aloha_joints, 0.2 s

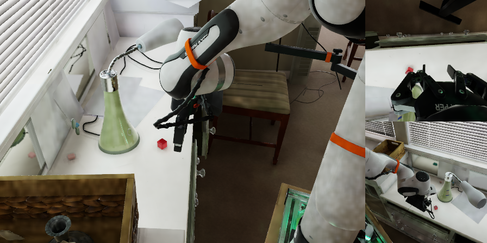R joints -6 -2 -18 -146 15 144 -51, 426 -161 104, 7 15 -99, -28 95 12, 63. Camera 117 539 785, 31 -72 -62, -92 -39 0
[-0.096, -0.027, -0.318, -2.543, 0.254, 2.519, -0.898, 0.72]

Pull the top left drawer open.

[-0.141, 0.043, -0.360, -2.518, 0.377, 2.548, -1.121, 0.72]
